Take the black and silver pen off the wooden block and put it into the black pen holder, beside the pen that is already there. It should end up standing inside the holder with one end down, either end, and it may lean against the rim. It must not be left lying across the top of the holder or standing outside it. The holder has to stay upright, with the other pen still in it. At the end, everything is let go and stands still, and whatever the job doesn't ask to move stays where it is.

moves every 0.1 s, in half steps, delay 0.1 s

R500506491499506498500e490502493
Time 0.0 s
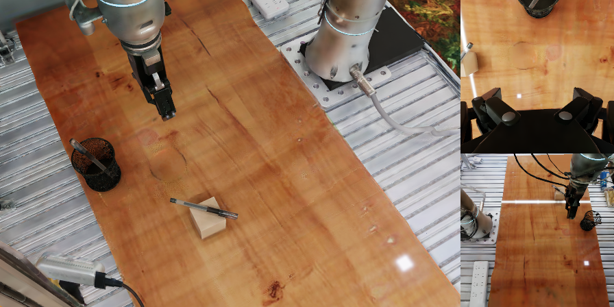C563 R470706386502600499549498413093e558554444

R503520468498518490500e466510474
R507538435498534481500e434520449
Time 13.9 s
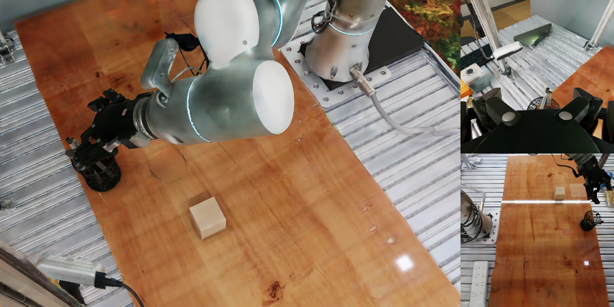C563 R434691362421557520475500403093e556557423

hold
hold
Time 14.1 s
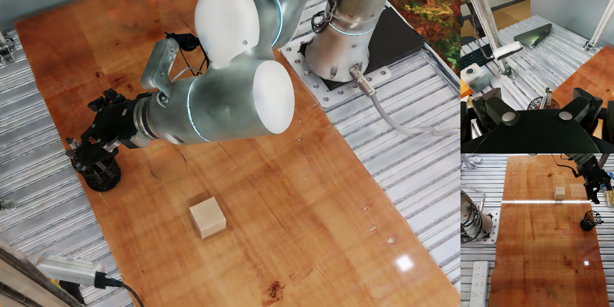C563 R434691362421557520475500403093e556557423

hold
hold
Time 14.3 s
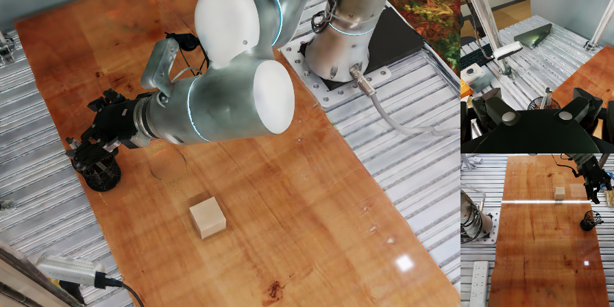C563 R434691362421557520475500403093e556557423

hold
hold
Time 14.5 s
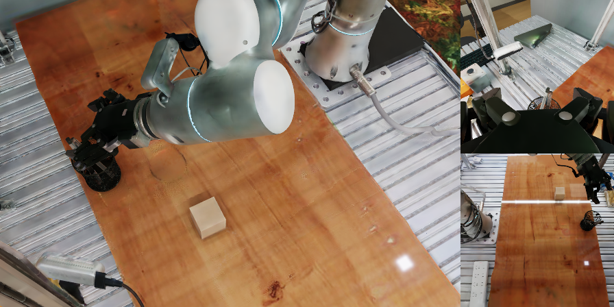C563 R434691362420557520475500403093e556557423

hold
hold
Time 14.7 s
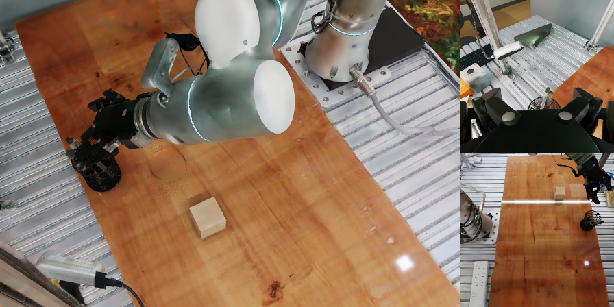C563 R434691362420557520475500403093e556557423

hold
hold
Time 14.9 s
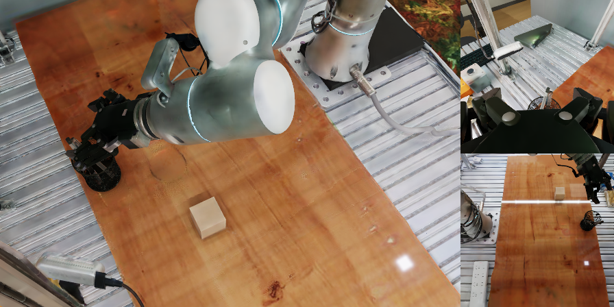C563 R434691362420557520475500403093e556557423

hold
hold
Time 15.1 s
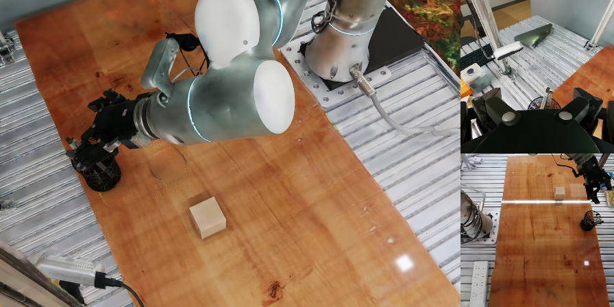C563 R434691362420557520475500403093e556557423

done
